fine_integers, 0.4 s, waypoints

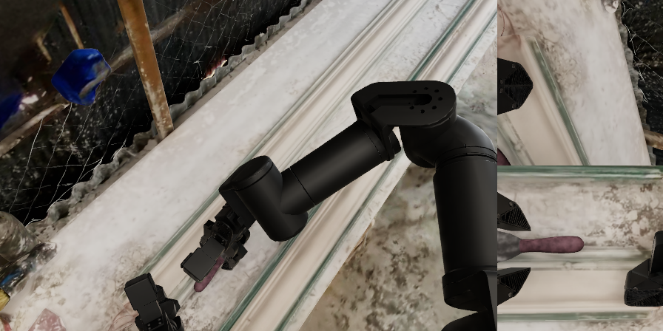R 429 -215 63, 18 13 -98, 98 1 18, 46. L 483 -68 56, 66 -31 -68, -42 -91 0, 0. Camera 172 -11 932, 34 -43 -84, -79 -62 0
42931,-21467,6276,21552,22129,3396,4625,48303,-6846,5588,26690,-5852,11535,0

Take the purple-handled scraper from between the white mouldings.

42332,-21107,4845,20700,21733,2105,4987,48295,-6864,5587,26680,-5842,11542,0
